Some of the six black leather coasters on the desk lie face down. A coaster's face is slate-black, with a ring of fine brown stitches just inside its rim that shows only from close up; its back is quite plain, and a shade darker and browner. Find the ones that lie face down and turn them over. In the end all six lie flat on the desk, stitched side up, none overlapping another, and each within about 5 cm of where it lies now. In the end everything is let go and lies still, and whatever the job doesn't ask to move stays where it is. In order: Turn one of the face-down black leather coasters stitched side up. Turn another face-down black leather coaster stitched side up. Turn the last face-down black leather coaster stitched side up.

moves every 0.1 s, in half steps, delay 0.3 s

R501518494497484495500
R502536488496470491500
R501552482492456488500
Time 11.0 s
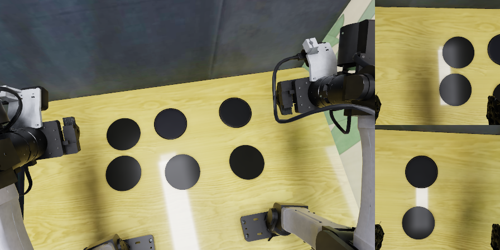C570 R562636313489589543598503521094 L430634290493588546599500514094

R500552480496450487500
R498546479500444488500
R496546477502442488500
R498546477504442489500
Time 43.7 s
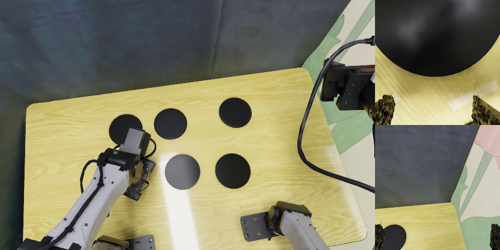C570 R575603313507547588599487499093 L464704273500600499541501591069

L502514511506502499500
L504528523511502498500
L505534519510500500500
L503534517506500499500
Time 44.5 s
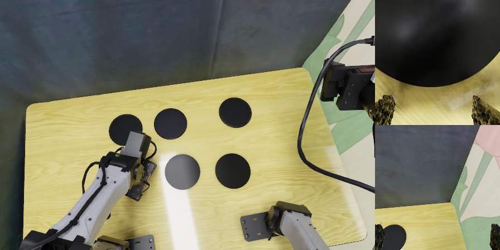C570 R575603313507547588599487499093 L464708273501600501542499591069

L486504501
L479500506
L465500512
L454500516497502506500
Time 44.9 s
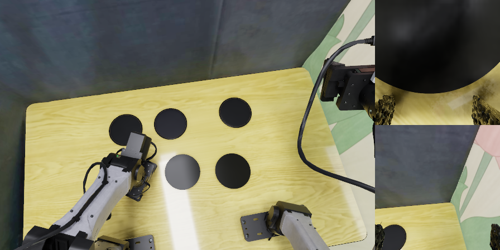C570 R575603313507547588599487499093 L464710274501600501542498591069

L449500521497502506500
L449500523499504508500
L448500527499506508500
L446500527500508508500
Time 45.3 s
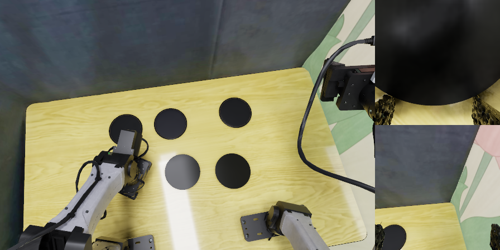C570 R575603313507547588599487499093 L460710275504600500540498592069

L444500530500506510500
L444500530502506511500
L443500534502506511500
L441500534502506511500
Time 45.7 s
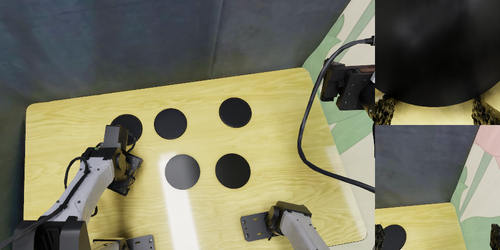C570 R575603313507547588599487499093 L454710277505600499540499592069

L440500536502506511500
L440500538502506511500
L454500530502506511500
L467500524502506511500
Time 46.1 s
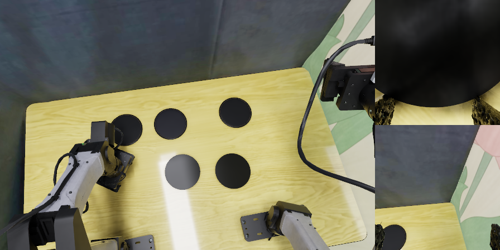C570 R575603313507547588599487499093 L447710280506600499540499592069

L485488514502506511500
L496476511502504511500
L503442507502502511500
L507410503502500511500
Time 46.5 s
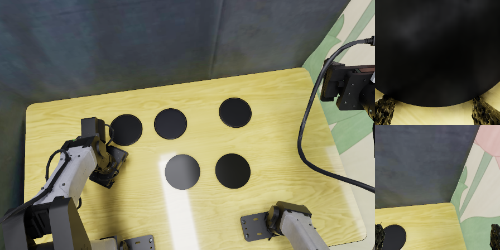C570 R575603313507547588599487499093 L443711282505600498541499591069

L505416505504500509500
L500444500500498508500
L496476487495496507500
L496488489493496507500
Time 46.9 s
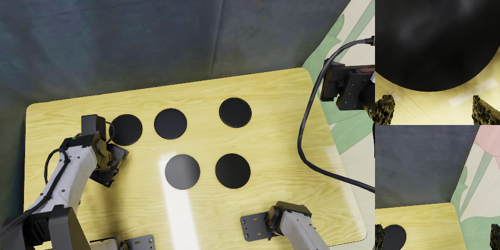C570 R575603313507547588599487499093 L444704283504600501543498590069

L495488495497496507500
L494488499497496507500
L496488501499498506500
L495488505
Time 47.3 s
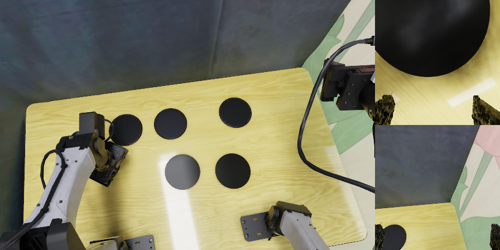C570 R575603313507547588599487499093 L445701282504600500543498590069

L497494504
L500496502
hold
hold
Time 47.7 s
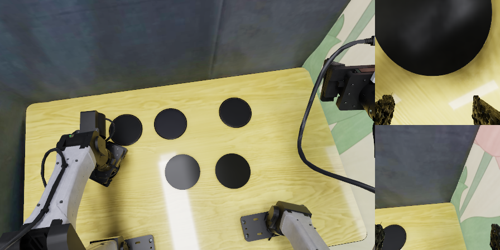C570 R575603313507547588599487499093 L444700282501600499542500591069

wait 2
L493494505502516500500
L487490506502532500500
L480486508502546500500
L474484507500554500500
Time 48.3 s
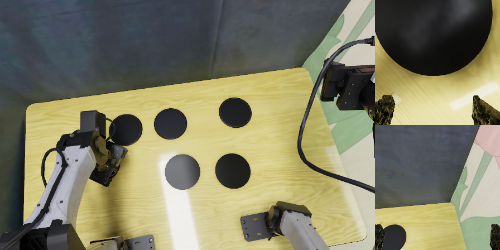C570 R575603313507547588599487499093 L444699282501600499542501591069

L468482506498556500500
L469482504498560500500
L469484502496562499507
L469488500494564499507
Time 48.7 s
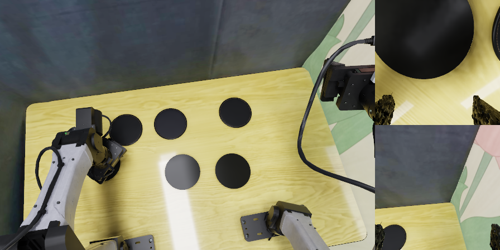C570 R575603313507547588599487499093 L442697284500600501558499581069

L467490500494564499510
L467492502493564497506
L469498500491564496509
L471500501491564496506
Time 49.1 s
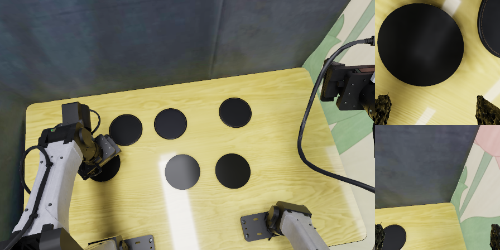C570 R575603313507547588599487499093 L437692286500600503577498563077

L473502501493564497509
L473504501493562497506
L475508501493562497505
L477512502493562497500
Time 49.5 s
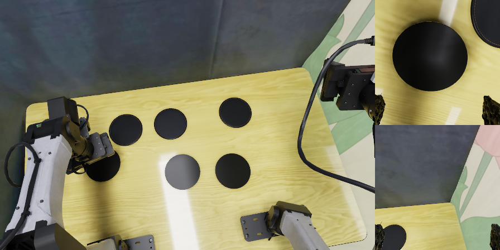C570 R575603313507547588599487499093 L432689288500600503592499540088

L479518502493564495500
L481522503495562495500
L486532501495562495500
L489540502495560495500
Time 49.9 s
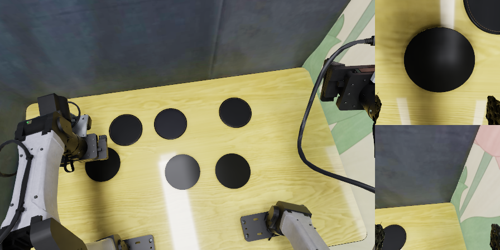C570 R575603313507547588599487499093 L429687289500600502599500513093

L491556502497544495500
L493566503499528496500
L493570503498516498500
L495566503498510498500
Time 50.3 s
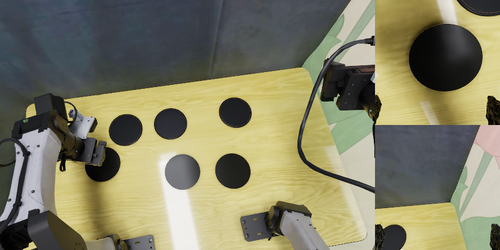C570 R575603313507547588599487499093 L427689289501600500599499486093

L495552507500506498500
L495548505
L495548503
L498550500
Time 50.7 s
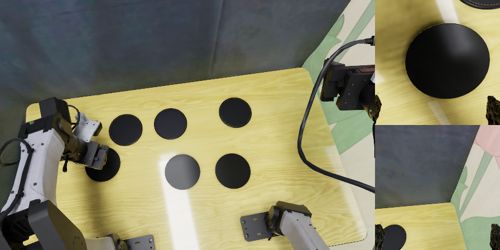C570 R575603313507547588599487499093 L427695289501600499598499479093

L498552498
L498550500
L498550500
L498544500
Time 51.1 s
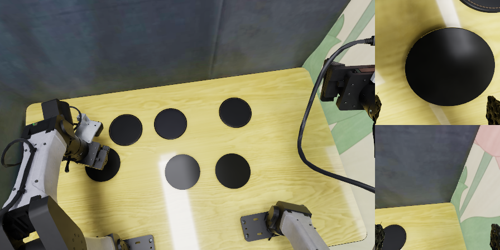C570 R575603313507547588599487499093 L427697289501600500598499478093

L498538498
L498532498
L499532496
L499532494
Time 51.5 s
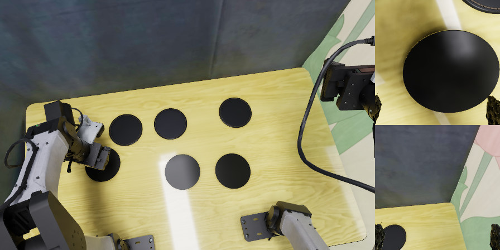C570 R575603313507547588599487499093 L427700290501600500598499478093

L499526494
L498514498
L500504502
hold
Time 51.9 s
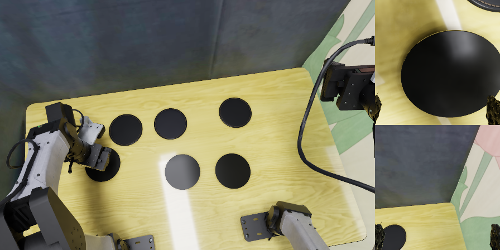C570 R575603313507547588599487499093 L426703289501600499597499478093

hold
hold
hold
L502516498
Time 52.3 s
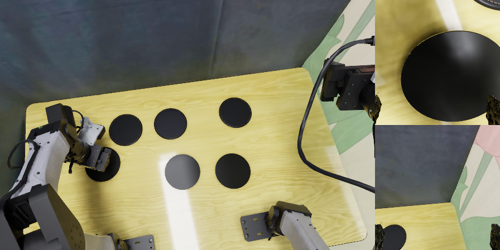C570 R575603313507547588599487499093 L426704289501600499597499477093

L500532498
L500540498
L500538502
L499528508
L498524512
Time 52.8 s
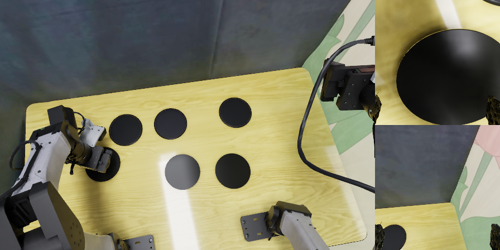C570 R575603313507547588599487499093 L426707288502600498597498477093

L499520508
L499520506
L503520507502500498489
L505520505502500498489
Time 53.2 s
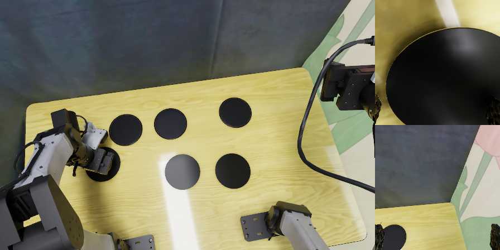C570 R575603313507547588599487499093 L426710287502600497597497477093

L509518504502498500487
L511518504502498502492
L507516503502498509490
L506514501502498511494
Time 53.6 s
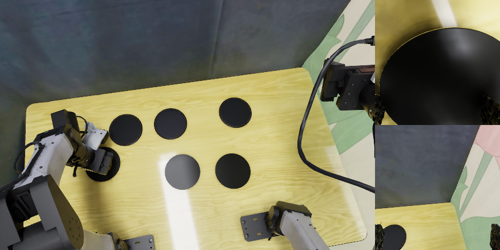C570 R575603313507547588599487499093 L428710287504600497597495477084

L506510501503498517492
L508508501503500519494
L506502501505498529494
L506498501506498536500
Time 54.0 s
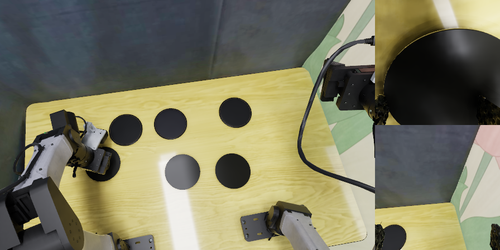C570 R575603313507547588599487499093 L427710288503600499597497477077

L509490498508496544495
L507486497509494550495
L507486493510492555505
L508486489512490555500
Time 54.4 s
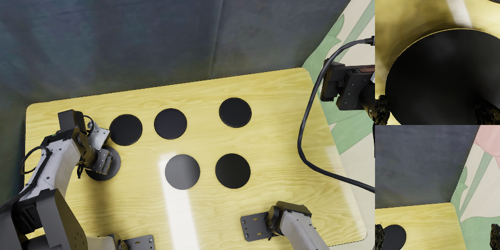C570 R575603313507547588599487499093 L427707288489599503596511475075

L509486483514490557500
L508486481514488556500
L508486477514488556504
L507488475514486556500
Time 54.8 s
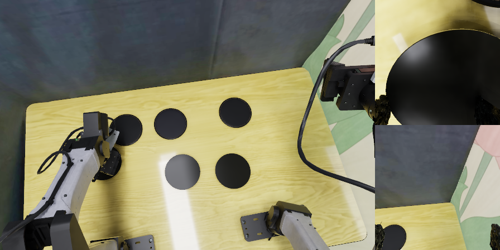C570 R575603313507547588599487499093 L429702289463592510589538474074

L507486473516486556500
L507486473514486556500
L509488473514486556504
L511486474516486556500
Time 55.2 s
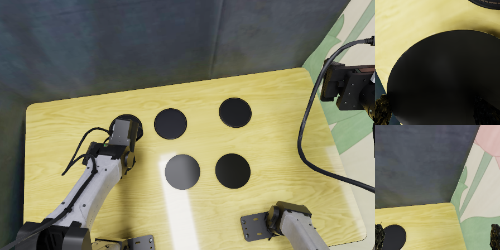C570 R575603313507547588599487499093 L432697288439577517574563477072

L515486476516488554500
L515488476519488552500
L522486468516488535490
L530484461513486519490
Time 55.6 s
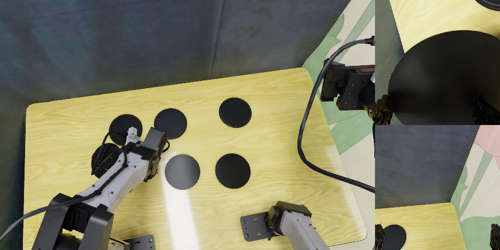C570 R575603313507547588599487499093 L436694288421558522555582481070

L541486457508486500484
L554492459502486488490
L547498466499486484494
L543504465497484485494
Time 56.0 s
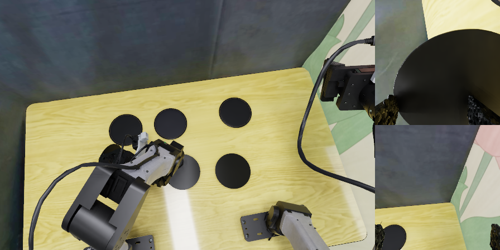C570 R575603313507547588599487499093 L441690286410534526532594488059

L536504468496484487494
L538504470494484489500
L537494478494486487500
L531480485494486489500
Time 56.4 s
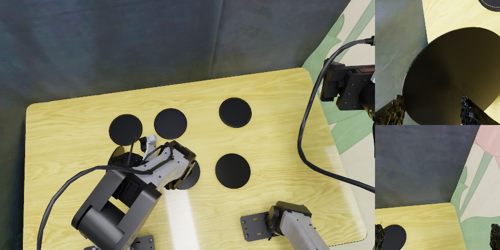C570 R575603313507547588599487499093 L447688284411536527535593490049

L524478490496488489500
L520476493496492491500
L512476492496496497500
L507476493
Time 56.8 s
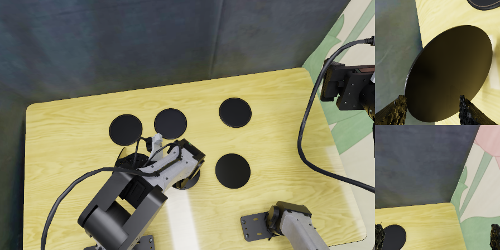C570 R575603313507547588599487499093 L453688283412542523541591490047

L505476495
L505476495
L505476495
L505476497
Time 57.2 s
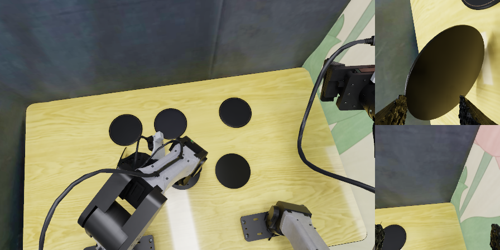C570 R575603313507547588599487499093 L454688283413545520544589490047

L503476496
L498478498
L494482497
L496488497
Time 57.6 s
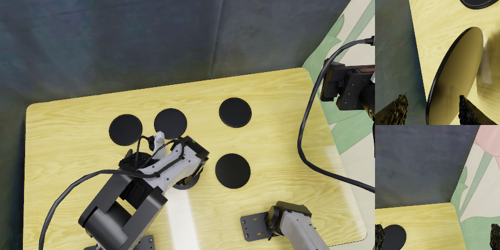C570 R575603313507547588599487499093 L455688282413546520545589490047

L498492500
L500496502
hold
hold
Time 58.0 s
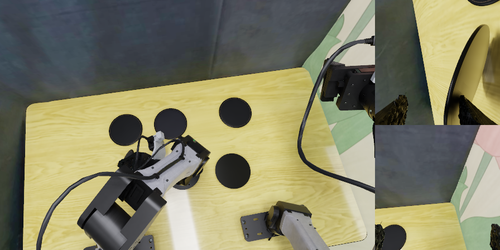C570 R575603313507547588599487499093 L455686282413545519544589489047

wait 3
L493524505499502494500
L484550507498502489500
L493556505497502483500
L502556502495500481500
L512544502497500481500
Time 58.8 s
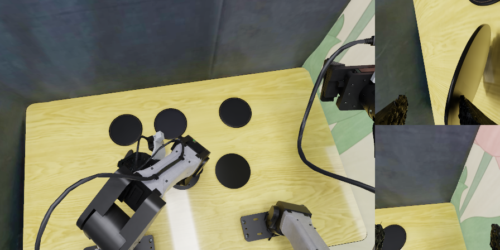C570 R575603313507547588599487499093 L454686282413546519544589489047

L510536500497500483500
L509536496496500487481
L509538494496498489481
L516546491496498491462
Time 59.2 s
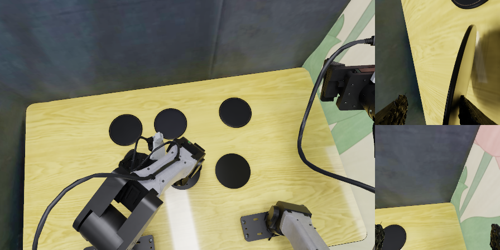C570 R575603313507547588599487499093 L455691282416551520549586488047

L518552489494498491471
L514546490494498491489
L510538490494498491500
L491512494493498493500
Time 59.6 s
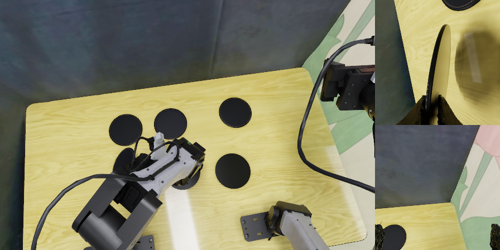C570 R575603313507547588599487499093 L456692282418554520553584489007

L474488497493498495500
L473478493490500486498
L476476487490500478498
L474500487487502483498
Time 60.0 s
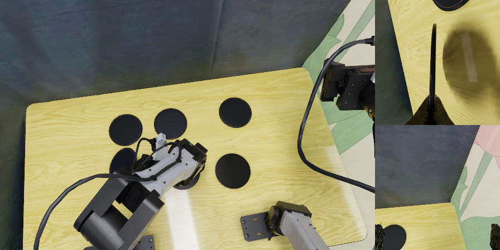C570 R575603313507547588599487499093 L457694282420556520555583488003

L471528491486502489498
L476546496487502495498
L488548500491502494498
L495544507497502493524
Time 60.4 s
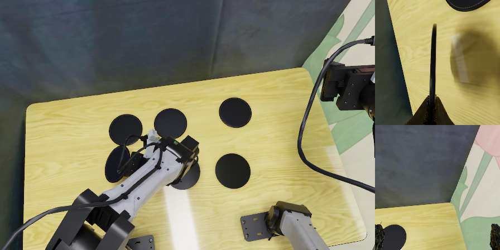C570 R575603313507547588599487499093 L454687282425563520562578490003

L493546507497502495524
L501554504497500495531
L512560500497502495515
L525564499496502497510
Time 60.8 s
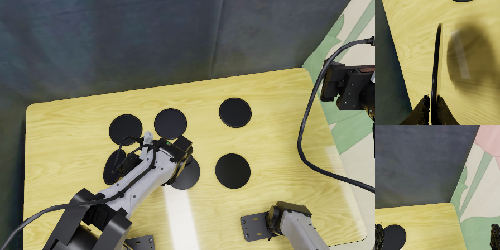C570 R575603313507547588599487499093 L451691281425564517562577486017

L530566493
L538564493
L538558491501496494500
L549548489503494493500
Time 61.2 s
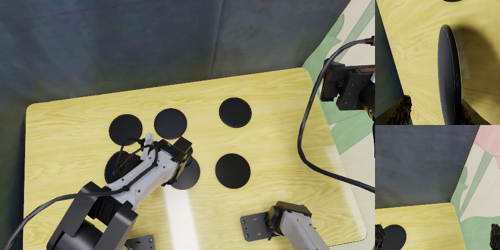C570 R575603313507547588599487499093 L451695281425563517561577484041

L559538489503494493500
L563514489503494493500
L554492484499492496500
L532466480494490499500
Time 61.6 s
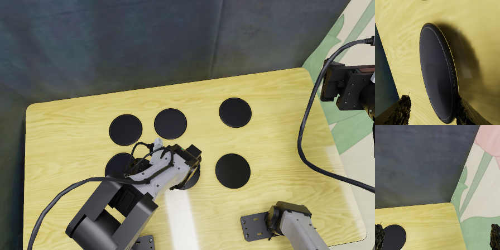C570 R575603313507547588599487499093 L456700280424563518560578482042

L519452477491490502500
L502466478489492504500
L498482479491494502500
L495494483492494500500
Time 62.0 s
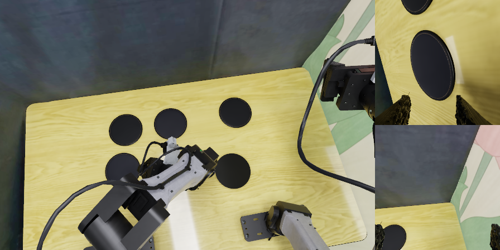C570 R575603313507547588599487499093 L467697280427565522564576486042

L499500486494496499500
L500504490494496499500
L501504492
L501504494
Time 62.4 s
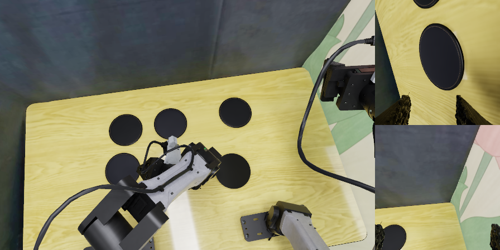C570 R575603313507547588599487499093 L467693279425564519562577485042

L501504496
hold
hold
hold
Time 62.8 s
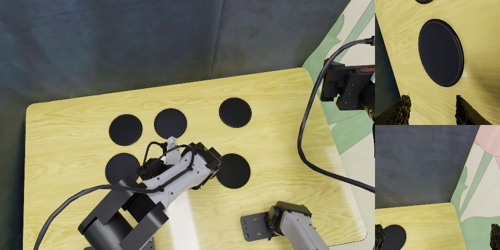C570 R575603313507547588599487499093 L467693278426565517563576485042

hold
L518486503499498486500
L536470505495498473500
L556460506493496460500
L566456504490498455500
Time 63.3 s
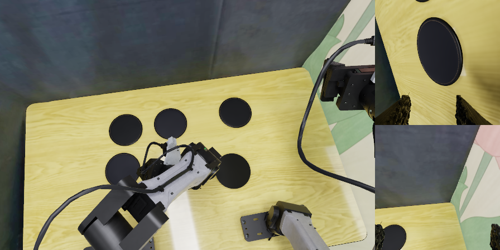C570 R575603313507547588599487499093 L467693278426565516563576485042

L571466499486500455518
L572476495482500456518
L576486494482500454526
L580490497484500452517
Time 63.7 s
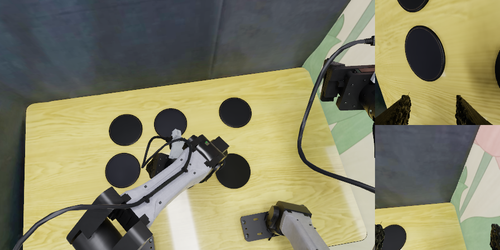C570 R575603313507547588599487499093 L477687280440579515578561488046

L578500498485500450526
L579506503487500449518
L576518508490500445511
L578526517495500442500
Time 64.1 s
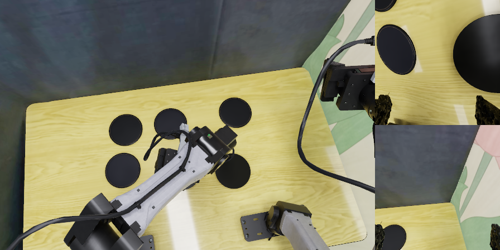C570 R575603313507547588599487499093 L488684279458590508589543486079

L571540521499500441500
L559554519498500443500
L546564517500502457500
L541560522504504468500
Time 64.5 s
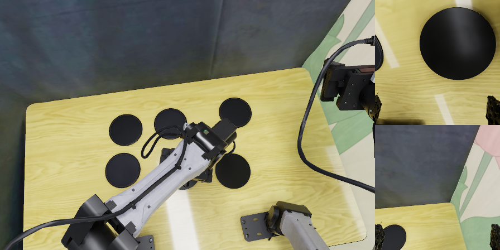C570 R575603313507547588599487499093 L495686278477597500597522487093

L538552523509506475500
L532548524510506481500
L525538521509506485500
L523536521507506487500
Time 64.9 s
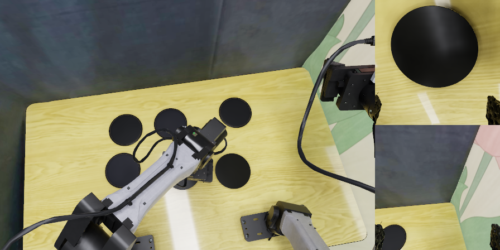C570 R575603313507547588599487499093 L498694278492600496599508489093

L519536518506506489500
L517540515504506491500
L515542515503506493500
L515544515503506493500
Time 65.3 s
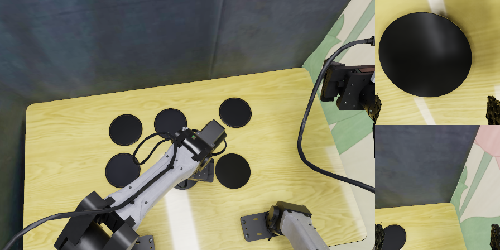C570 R575603313507547588599487499093 L500697279495600498599505489093

L514544515503506493500
L512538512503506493500
L514532513503506493500
L514528515503504493500
